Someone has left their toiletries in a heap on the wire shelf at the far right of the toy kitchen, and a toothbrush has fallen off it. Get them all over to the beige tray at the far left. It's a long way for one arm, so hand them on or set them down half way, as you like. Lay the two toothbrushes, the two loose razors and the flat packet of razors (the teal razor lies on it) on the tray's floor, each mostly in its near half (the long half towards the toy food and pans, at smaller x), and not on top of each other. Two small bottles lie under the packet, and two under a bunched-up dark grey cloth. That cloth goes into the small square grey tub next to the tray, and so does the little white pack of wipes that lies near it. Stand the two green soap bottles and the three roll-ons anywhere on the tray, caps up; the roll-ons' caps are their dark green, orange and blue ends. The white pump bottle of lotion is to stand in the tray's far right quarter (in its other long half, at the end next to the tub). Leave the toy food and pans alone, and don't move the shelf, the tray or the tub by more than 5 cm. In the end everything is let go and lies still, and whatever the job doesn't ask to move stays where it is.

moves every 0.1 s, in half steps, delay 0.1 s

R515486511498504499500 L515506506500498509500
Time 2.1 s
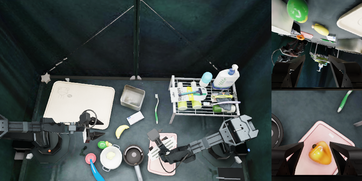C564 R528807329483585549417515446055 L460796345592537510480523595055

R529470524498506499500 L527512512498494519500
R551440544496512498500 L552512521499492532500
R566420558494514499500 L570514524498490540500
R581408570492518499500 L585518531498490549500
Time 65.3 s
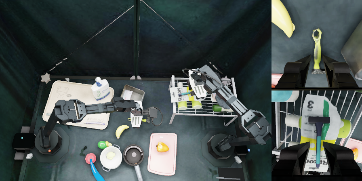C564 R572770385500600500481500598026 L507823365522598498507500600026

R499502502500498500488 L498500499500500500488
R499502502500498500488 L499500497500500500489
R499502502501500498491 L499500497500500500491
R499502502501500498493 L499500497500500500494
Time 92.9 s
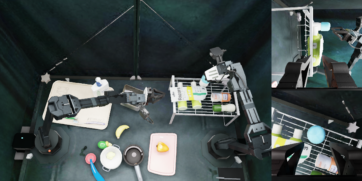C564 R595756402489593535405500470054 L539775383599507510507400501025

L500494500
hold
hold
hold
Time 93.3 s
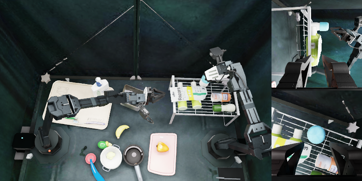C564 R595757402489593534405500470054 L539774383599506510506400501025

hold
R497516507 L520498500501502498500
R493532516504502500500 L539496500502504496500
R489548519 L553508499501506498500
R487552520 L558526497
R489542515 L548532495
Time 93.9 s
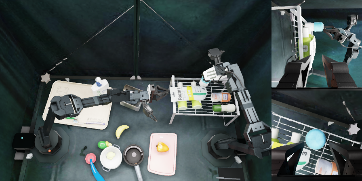C564 R595762405489593536404500471054 L544769385600502509502400500025

R491532511 L541534492
R494518504 L527532488
R495508502 L516532489
R496502500 L509534489
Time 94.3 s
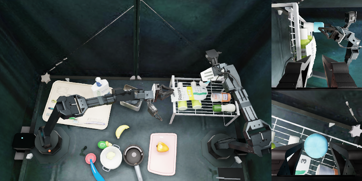C564 R594767407489593536404500471054 L549770386600502508502400499025

R496502498 L508532491
L508532491
L508530491
L507522490
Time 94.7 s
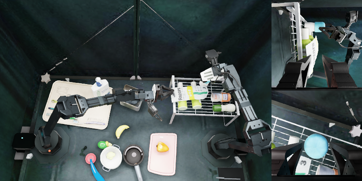C564 R594767407489593536404500471054 L549771385600503508503400499025

L503516493
L502508496
hold
L500504500
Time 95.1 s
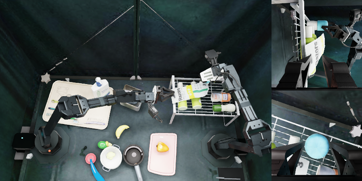C564 R594767407489593536404501471054 L550773384600504507504400500025

L500504500
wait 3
R500498500500502500492 L496494500
R500500500500500500492 L492488499
R500500500500500500484 L487482499
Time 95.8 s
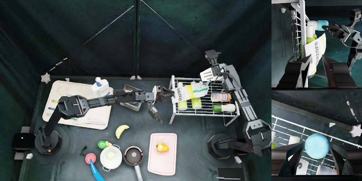C564 R594767407490593536404500471049 L550773384600504507504400500025

R500498500500500500484 L481478498
R500500500500500500484 L476468500
R500500500500500500484 L473462501
R500500500500500500492 L471464501
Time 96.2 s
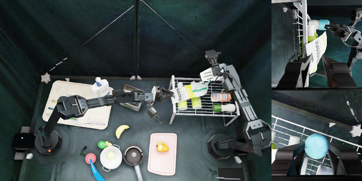C564 R594767407490593536404501471037 L549774383600506507506400501025

R500500500500500500492 L471466502
R500500500500500500492 L470472504
L466476507
L468482508
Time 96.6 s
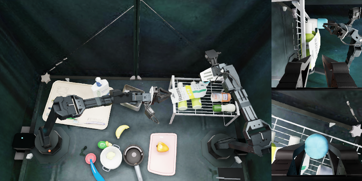C564 R594767407490593536404501471037 L545772382600506506506400501025

L471490511
L478494510
L483500510
L485500509
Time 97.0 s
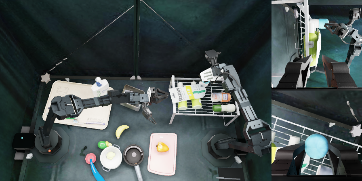C564 R594767407490593536404501471037 L543774382600505506505400501025

L487502510
L489500510
L491498511
L491498511
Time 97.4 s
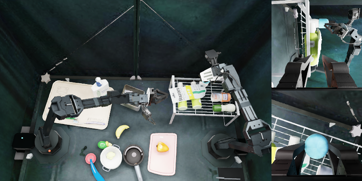C564 R594767407490593536404501471037 L542774382600504506504400500025

L491498511
L491498511
L491498511
L493494510
L496492505
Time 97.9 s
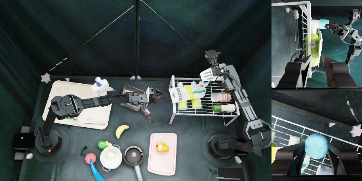C564 R594767407490593536404501471037 L542775383600505507505400500025

L497490503
L498492499
L498492499
L500492500
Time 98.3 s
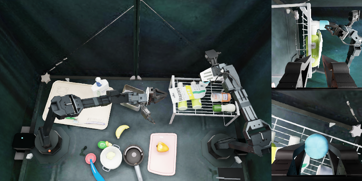C564 R594767407490593536404501471037 L541775383600504507504400500025

hold
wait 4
L507500494
L512502492
L519502491
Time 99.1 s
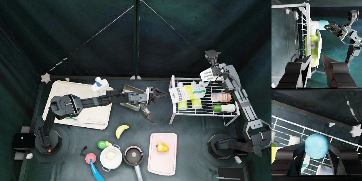C564 R594767407490593536404501471037 L541775383600504508504400500025

L526502490
L532506488
L533516490
L533520495
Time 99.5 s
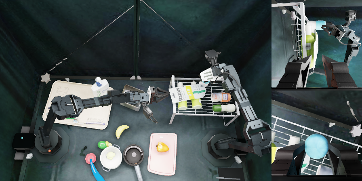C564 R594767407490593536404501471037 L544772383600503508503400499025

L533518495
L533518495
L531518494
L524518491
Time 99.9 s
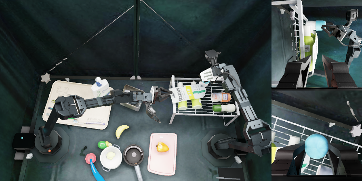C564 R594767407490593536404501471037 L548771383600503508503400499025

L517520492
L512520492
L510520491
L510522493
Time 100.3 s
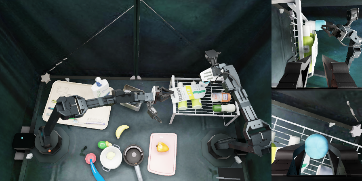C564 R594767407490593536404501471037 L549771383600503508503400499025

L510520491
L510514493
L506508496
L503506499
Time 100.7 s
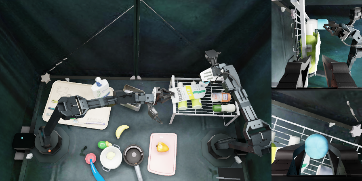C564 R594767407490593536404501471037 L550774383600504507504400500025

hold
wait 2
L500500500501500498495
L500500500501500498495
L500500500501502498490
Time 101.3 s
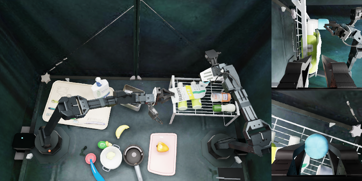C564 R594767407490593536404501471037 L550774383600504507504400500022

L500502500500502500490
L499500502500500500491
L499498502500500500493
L498498504500500500495
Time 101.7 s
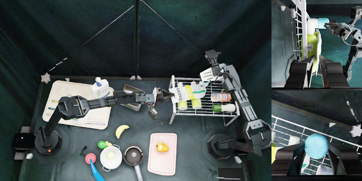C564 R594767407490593536404501471037 L550774382600503507503400500008

L500498500500500500495
hold
hold
hold
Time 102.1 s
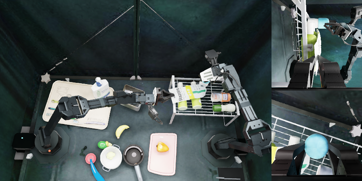C564 R594767407490593536404501471037 L550774382600504507504400500003

L499498502500500500505
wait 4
L491482496
L483464495
R500486500 L452440490501502498500
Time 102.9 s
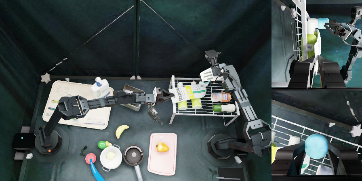C564 R594767407490593536404501471037 L550774382600504506504400500003

R500472500 L424420489501504498500
R499456502 L388418490503508497500
R498448505 L365428493504512495500
R499446506 L349452495503516497500
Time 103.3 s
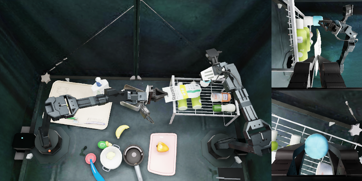C564 R594764406490593535404500471037 L537763379600504502504400500003

R498446505 L347466490504518500500
R496448505 L344484486505518502500
R493450501 L346496483505518504500
R479454497504494502490 L345510484504520506500
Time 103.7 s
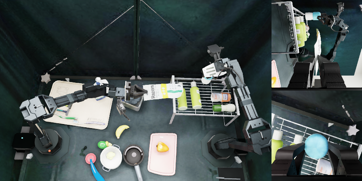C564 R593756406490593535404500471037 L511756377600502491502400497003

R468458493504492502490 L347518485503520508500
R442464483504486502490 L347534490503520512500
R419470475503480503490 L349542491504520515500
R392474461503472503490 L353556492505520519500
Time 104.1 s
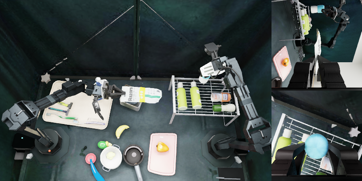C564 R586750403487593535406500465037 L484756375598507479505400493003

R377476452502468505490 L356564496504518521500
R366482448502466505490 L359574502500516524500
R366488448503466503490 L361578502500514524500
R368504448503466503490 L363582508500510524500
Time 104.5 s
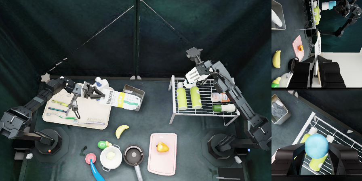C564 R564748395478593531415498447037 L459765375593519470516402488003

R369516449503464503490 L364582510498508523500
R376540450502466501490 L368586516497504523500
R380554450502468501490 L374590519495502522500
R392572448500470500490 L387590518494500519500
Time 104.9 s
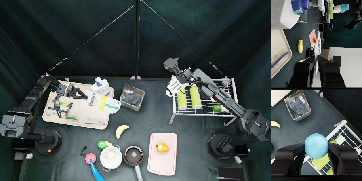C564 R541754385472592526429498430037 L436777379589533467528406483003

R400590445499470497490 L398588514493498516500
R408600451501472498490 L427584512493498510500
R410604452501472498490 L451582511493498506500
R415602456503472499490 L477572507492500503500
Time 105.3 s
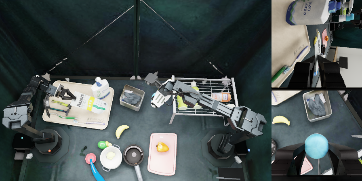C564 R523770375469593520443498418037 L419789383586541469537409482003

R417598459503474499490 L492564503491500500500
R428588466504476502490 L499550497492500499500
R437580470504480502490 L501542494492500499500
R453566477502484501490 L500536489492500499500
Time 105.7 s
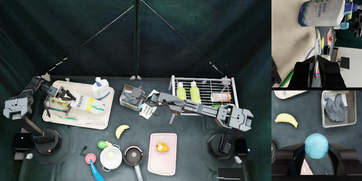C564 R509787368467593516456499410037 L418798385585542469538409482003

R467558481502488501490 L500534489492500499500
R482542490502494501490 L501534487492500499500
R493532495 L499534487492502499500
R497522501 L500526485493502497500
